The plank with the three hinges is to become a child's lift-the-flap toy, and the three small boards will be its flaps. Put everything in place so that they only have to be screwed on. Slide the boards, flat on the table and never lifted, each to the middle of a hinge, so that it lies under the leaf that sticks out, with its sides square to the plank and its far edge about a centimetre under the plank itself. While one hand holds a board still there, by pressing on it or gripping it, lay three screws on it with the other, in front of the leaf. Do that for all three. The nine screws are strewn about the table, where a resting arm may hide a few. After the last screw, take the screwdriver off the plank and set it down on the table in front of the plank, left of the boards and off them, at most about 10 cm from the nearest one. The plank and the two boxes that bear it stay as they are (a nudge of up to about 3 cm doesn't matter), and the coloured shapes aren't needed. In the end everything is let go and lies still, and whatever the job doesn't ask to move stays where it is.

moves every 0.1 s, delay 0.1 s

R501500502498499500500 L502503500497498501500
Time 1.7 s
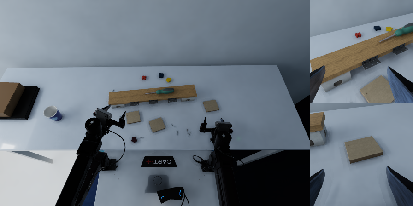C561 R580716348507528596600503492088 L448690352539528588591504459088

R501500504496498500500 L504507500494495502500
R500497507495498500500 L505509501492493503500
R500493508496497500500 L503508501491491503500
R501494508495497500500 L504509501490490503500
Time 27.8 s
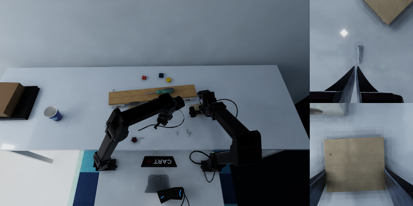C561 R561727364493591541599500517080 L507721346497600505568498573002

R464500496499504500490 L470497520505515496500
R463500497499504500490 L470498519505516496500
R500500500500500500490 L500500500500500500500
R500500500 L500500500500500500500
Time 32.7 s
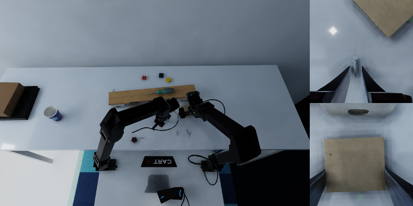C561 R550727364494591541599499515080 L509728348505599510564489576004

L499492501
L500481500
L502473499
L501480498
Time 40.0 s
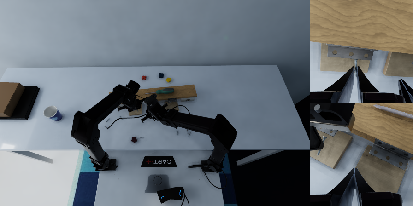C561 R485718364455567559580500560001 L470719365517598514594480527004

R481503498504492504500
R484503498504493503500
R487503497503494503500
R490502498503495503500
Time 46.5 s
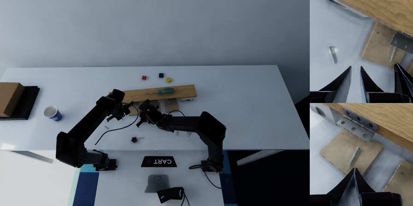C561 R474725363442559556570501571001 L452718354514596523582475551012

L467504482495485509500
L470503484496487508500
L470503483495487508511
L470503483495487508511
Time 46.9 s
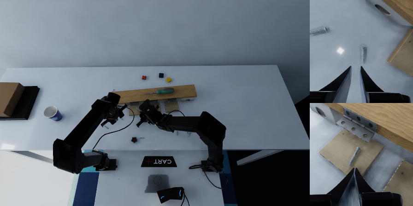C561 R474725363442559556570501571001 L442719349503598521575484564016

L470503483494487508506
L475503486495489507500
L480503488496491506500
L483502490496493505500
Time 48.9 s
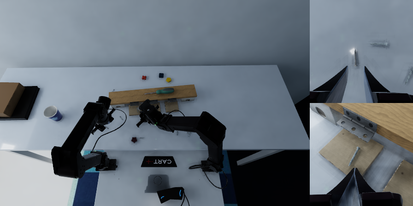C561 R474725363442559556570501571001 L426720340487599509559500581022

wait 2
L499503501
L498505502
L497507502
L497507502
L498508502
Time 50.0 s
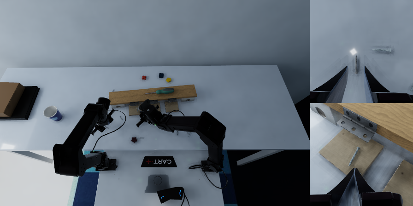C561 R474725363442559556570501571001 L425725340487599509558501581022

L500507501
L501507501
L501508501
L500507501
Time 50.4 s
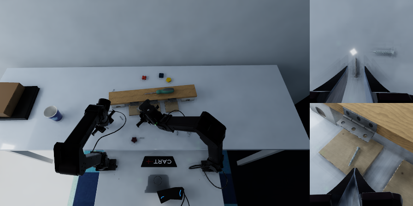C561 R474725363442559556570501571001 L425727340487599509558501581022

L500507501
L501507501
L501508501
L500500500
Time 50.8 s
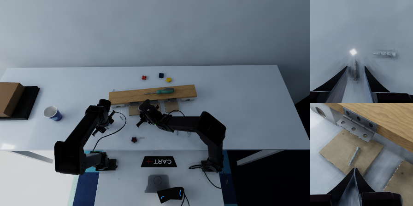C561 R474725363442559556570501571001 L425728340487599509558500581022

hold
hold
hold
L501500499499500500484
L501500499499500500484
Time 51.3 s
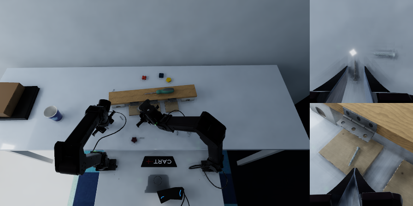C561 R474725363442559556570501571001 L425728340487599509558500581015

L500500499500500500492
hold
hold
hold
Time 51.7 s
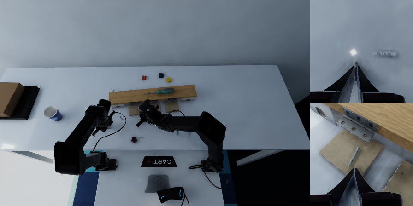C561 R474725363442559556570501571001 L425728340487599509558500581004

L500496500
L500491500
L502481500
L504475499
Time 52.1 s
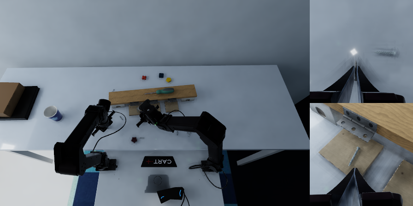C561 R474725363442559556570501571001 L425725340487599509558501581004

L503483498
L501493498
hold
hold
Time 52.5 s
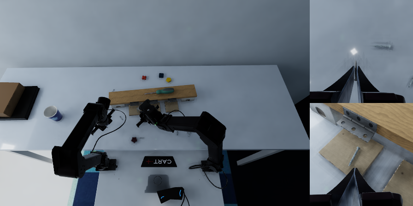C561 R474725363442559556570501571001 L426721339487599509559501581004

hold
hold
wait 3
L507500505501505499500
L515499509502509498500
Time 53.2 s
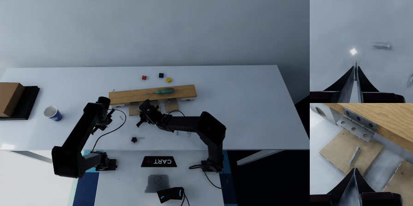C561 R474725363442559556570501571001 L426721340487599509559500581004

L525499515504514496500
L530499518505518495500
L533499520505520494500
L533499520505520494500
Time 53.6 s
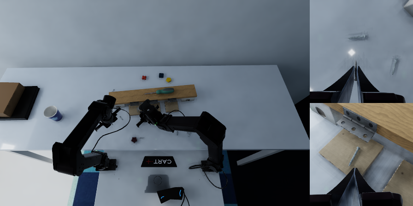C561 R474725363442559556570501571001 L436721346494599516574494567004

L534499520504520493500
L533498520504520493500
L534498521504520493500
L534498520504520493500
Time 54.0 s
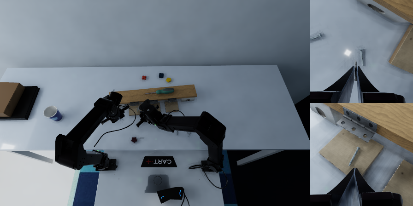C561 R474725363442559556570501571001 L447720353506598520587485548004

L534498520503520492500
L532498519503520492500
L522498513502514495500
L519498511502512495500
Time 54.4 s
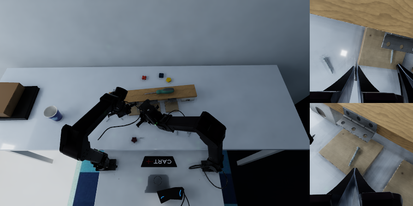C561 R474725363442559556570501571001 L457720360517596520593478528004

L519499510502511495500
L520499510502511495500
L514498507501508496500
L510501506501506497500
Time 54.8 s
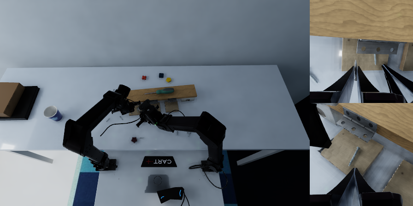C561 R474725363442559556570501571001 L463720363523595519595474517004

L508505505501505497500
L508505506501505497500
L507504505501504498500
L505505503500503498500
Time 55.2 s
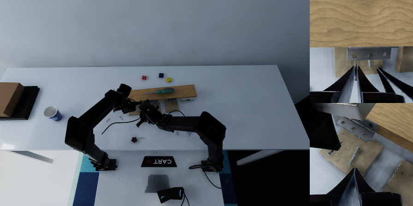C561 R474725363442559556570501571001 L464722364525595518595473513004

L504505503
L503506503
L502506502
L502503501
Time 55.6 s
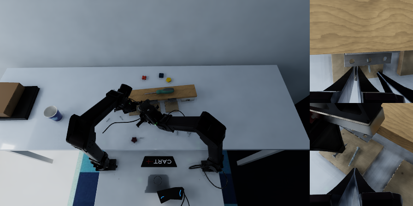C561 R474725363442559556570501571001 L465724365526595518595472512004

L502501501
L502500501
L502500501
L502500501
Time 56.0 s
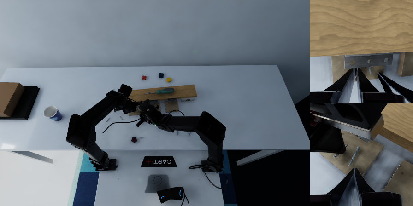C561 R474725363442559556570501571001 L465725365526595518595472512004

hold
hold
hold
hold
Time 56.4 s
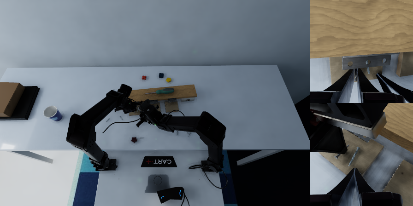C561 R474725363442559556570501571001 L465725365527595518595471511004

L500501499500500500509
L500500499500500500509
L500500500500500500506
hold
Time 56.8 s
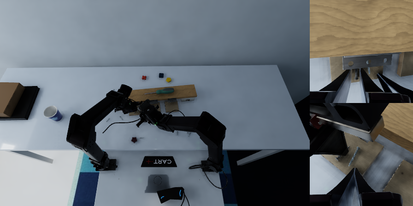C561 R474725363442559556570501571001 L465725365527595518595471511012

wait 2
L500491499
L500483497
L491483494500504502500
L483489491500508504500
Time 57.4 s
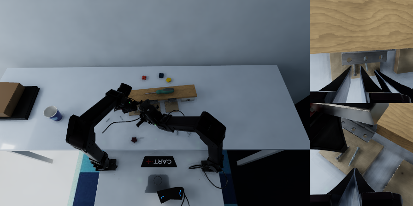C561 R474725363442559556570501571001 L465720365527595518595471510012

L471497487500514507500
L465500486500518508500
L475502489500513506500
L475502489500514506500
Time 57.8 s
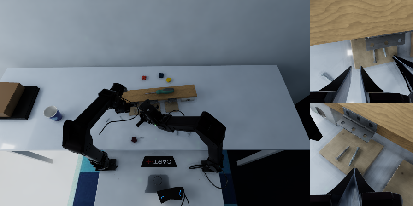C561 R474725363442559556570501571001 L454720361523596514597478495012

L470501488501517507500
L475501490500513506500
L475502489501514507500
L469503488502516508500
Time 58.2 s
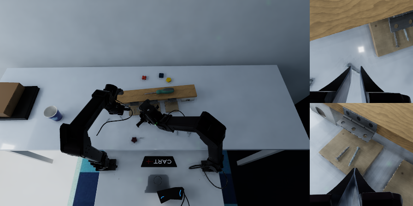C561 R474725363442559556570501571001 L446720357519597511596484478012

L474502490501512506500
L476502490501513506510
L476502490501514506510
L475502490501513506506
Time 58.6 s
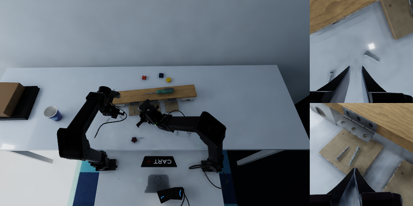C561 R474725363442559556570501571001 L436720354514598511592491463021

L479501491501512505500
L483501492501510504500
L486501493501508503500
L488502494501506503500
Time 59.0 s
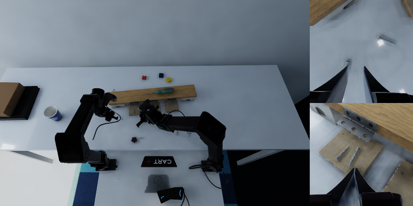C561 R474725363442559556570501571001 L429720352511599511587496452021

L490501495501505502500
L491501496500505502500
L492501497500505502500
L492501496500504502500
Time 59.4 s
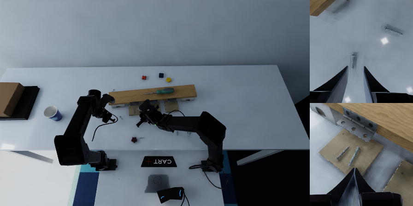C561 R474725363442559556570501571001 L426721351510599512584498446021

L492501495500504502500
L495501496
L498501497
L499501498
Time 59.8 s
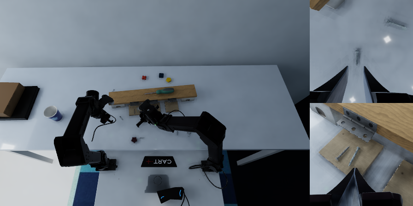C561 R474725363442559556570501571001 L424721350509599512582499443021

L499501498
L499501498
L499501498
L500500498
hold
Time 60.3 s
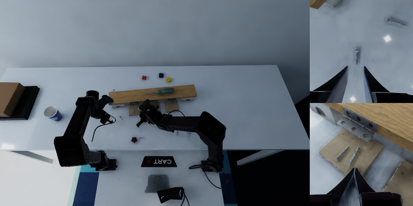C561 R474725363442559556570501571001 L424721349509599512582499443021

hold
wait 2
L501506502
L502511504
L502515506
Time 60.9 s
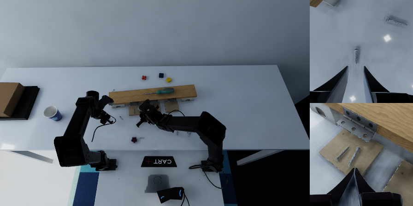C561 R474725363442559556570501571001 L424723349509599511582499443021

L503515506
L502512505
L501509504
L500507503
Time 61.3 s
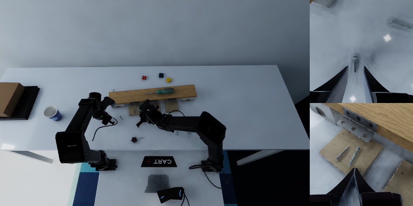C561 R474725363442559556570501571001 L425727350509599511582499443021

L500506502
L500503502
L500501502
L500501502501500500485
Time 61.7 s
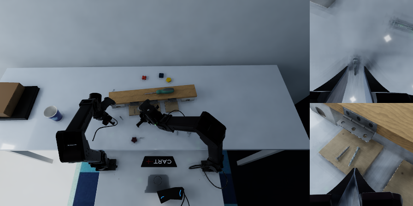C561 R474725363442559556570501571001 L425728351509599511582499443021

L500502502501500500485
L501502501500500500492
L501501499
hold
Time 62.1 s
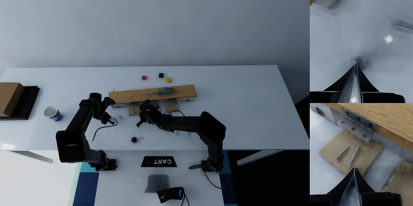C561 R474725363442559556570501571001 L424728351508599512582500443004

hold
L501497499
L501492499
L500482498
L498473498
L498480499
L499491499
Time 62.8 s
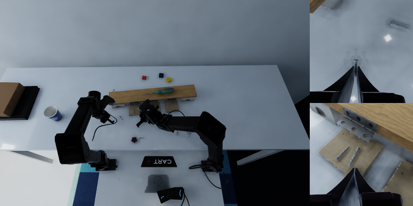C561 R474725363442559556570501571001 L424722350508599512582500443004

L500497500
L500497501
L500497501
L500497501
L500498501
